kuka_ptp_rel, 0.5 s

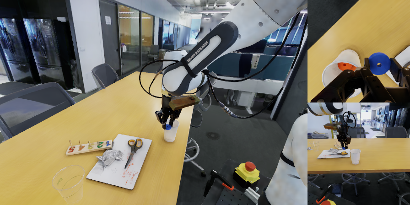R joints 4 -5 -11 -144 -3 141 13, 462 -55 142, 2 -1 -100, 30 96 0, 37. Camera 115 451 547, 59 -68 -42, -74 -67 3

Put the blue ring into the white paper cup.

PTP_REL {A1 -2.03, A2 3.26, A3 -1.91, A4 4.07, A5 1.14, A6 -0.90, A7 -4.45}
GRIP(0.5)
